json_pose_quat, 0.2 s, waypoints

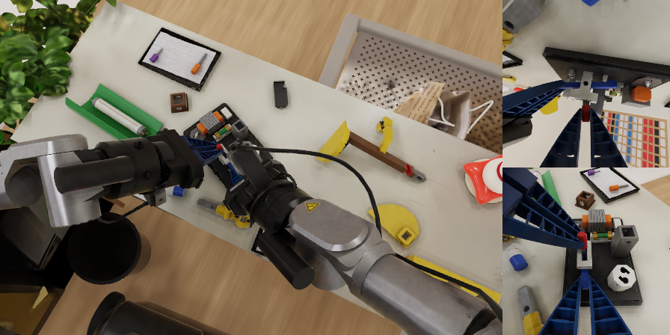R 413 -58 44, 38 63 -68, 86 -51 0, 10. L 430 -8 77, 56 -49 -66, 51 84 -20, 10. Camera 228 -157 758, 27 10 -96, 35 -94 0
{"right": {"position": [0.413, -0.058, 0.044], "rotation": [0.199, -0.795, -0.454, -0.350], "gripper": 0.010}, "left": {"position": [0.430, -0.008, 0.077], "rotation": [0.362, 0.206, 0.888, -0.194], "gripper": 0.010}}

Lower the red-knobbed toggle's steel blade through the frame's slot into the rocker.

{"right": {"position": [0.412, -0.059, 0.043], "rotation": [0.198, -0.795, -0.455, -0.350], "gripper": 0.000}, "left": {"rotation": [0.359, 0.206, 0.890, -0.190], "gripper": 0.021}}
